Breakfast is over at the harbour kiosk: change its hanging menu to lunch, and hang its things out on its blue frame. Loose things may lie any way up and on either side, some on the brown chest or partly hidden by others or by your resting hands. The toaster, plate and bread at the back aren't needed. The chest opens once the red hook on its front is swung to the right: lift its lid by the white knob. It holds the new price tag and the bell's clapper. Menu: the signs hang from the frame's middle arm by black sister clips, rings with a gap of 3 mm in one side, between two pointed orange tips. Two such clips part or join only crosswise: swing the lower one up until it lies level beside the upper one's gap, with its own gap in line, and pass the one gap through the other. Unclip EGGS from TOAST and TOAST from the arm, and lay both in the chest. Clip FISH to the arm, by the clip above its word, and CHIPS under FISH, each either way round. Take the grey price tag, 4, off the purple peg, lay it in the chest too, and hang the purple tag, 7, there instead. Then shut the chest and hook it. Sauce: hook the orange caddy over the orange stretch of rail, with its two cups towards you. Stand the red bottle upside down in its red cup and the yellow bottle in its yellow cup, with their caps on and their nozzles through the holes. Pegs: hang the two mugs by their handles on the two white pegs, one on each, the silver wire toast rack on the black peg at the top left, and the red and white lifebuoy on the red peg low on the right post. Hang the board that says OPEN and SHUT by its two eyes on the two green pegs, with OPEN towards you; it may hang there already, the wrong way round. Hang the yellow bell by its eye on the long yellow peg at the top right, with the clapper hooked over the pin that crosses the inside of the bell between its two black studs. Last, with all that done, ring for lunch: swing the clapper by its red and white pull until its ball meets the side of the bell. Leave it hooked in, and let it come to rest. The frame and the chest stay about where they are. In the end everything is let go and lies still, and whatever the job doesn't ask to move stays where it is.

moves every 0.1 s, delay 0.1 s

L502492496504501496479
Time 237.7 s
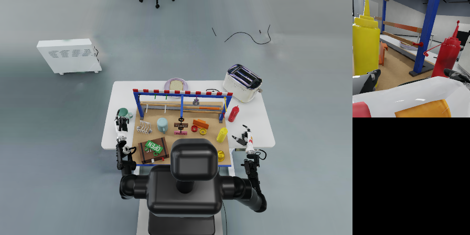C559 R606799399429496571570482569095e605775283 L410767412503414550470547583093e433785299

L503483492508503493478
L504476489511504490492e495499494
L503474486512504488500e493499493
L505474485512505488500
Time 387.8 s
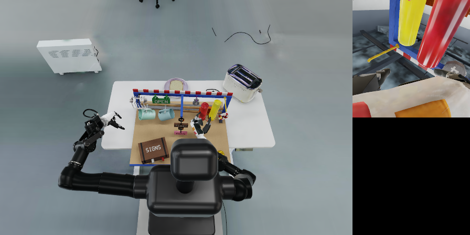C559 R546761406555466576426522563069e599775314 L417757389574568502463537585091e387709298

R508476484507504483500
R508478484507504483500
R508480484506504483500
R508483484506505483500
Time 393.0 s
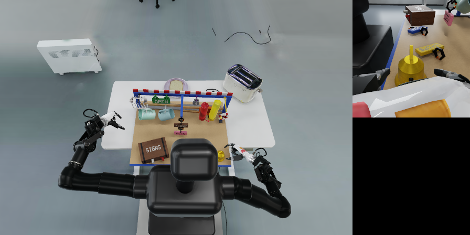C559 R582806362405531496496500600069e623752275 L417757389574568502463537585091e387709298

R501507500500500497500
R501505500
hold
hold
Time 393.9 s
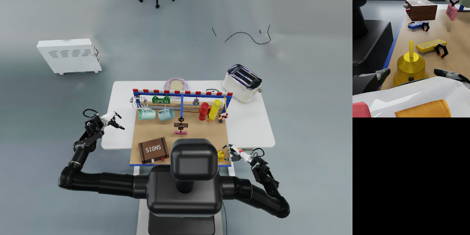C559 R579809362406534496496500600069e622754275 L417757389574568502463537585091e387709298

R491504499
R490502499
R493502499
R493502499
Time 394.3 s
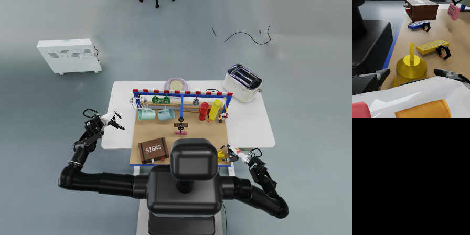C559 R576810362406534497496500600069e621755275 L417757389574568502463537585091e387709298

R493502499
R492502499
R493502499
R496501499
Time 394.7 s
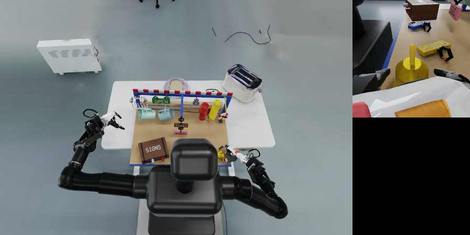C559 R574811362406534497496500600069e620756275 L417757389574568502463537585091e387709298

hold
hold
hold
R499500500500500500460
R499500500500500500460
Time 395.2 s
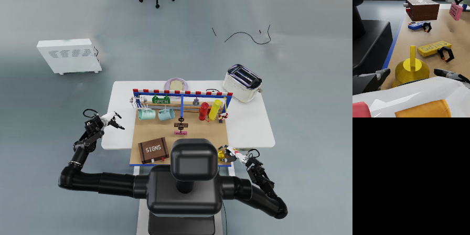C559 R573811361406534497496500600053e620756275 L417757389574568502463537585091e387709298

R500500499500500500460
R500500500500500500460
R500500500500500500460
R500500500500500500460
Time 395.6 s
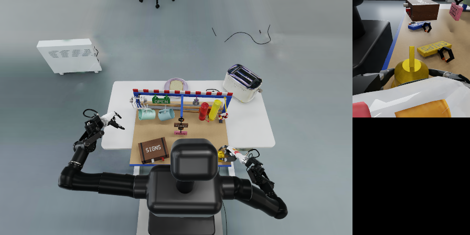C559 R573811361406534497496500600051e620756274 L417757389574568502463537585091e387709298

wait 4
R500491500
R500482500
R500480500
R500484500
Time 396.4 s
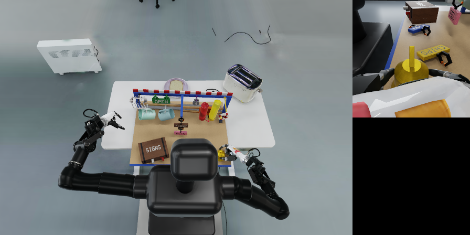C559 R573807361406534497496500600051e621754274 L417757389574568502463537585091e387709298

R500491500
R500497500
hold
hold
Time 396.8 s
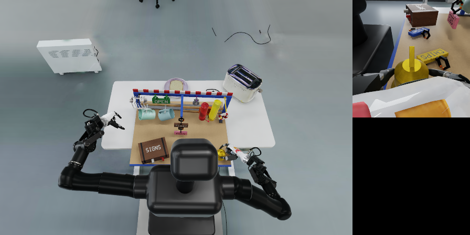C559 R573804361406534497496500600051e622752274 L417757389574568502463537585091e387709298

R500488509
R501477518
R501465528502501499490
R501461531
R501458533
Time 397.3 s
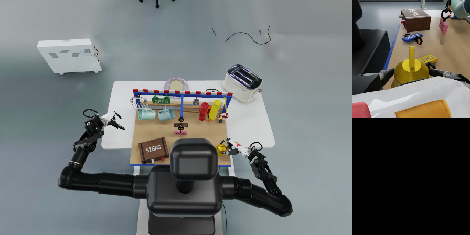C559 R573793370406534498498501600051e624750279 L417757389574568502463537585091e387709298

R501458534502501500490
R502457535
R502458534502501499490
R503457535
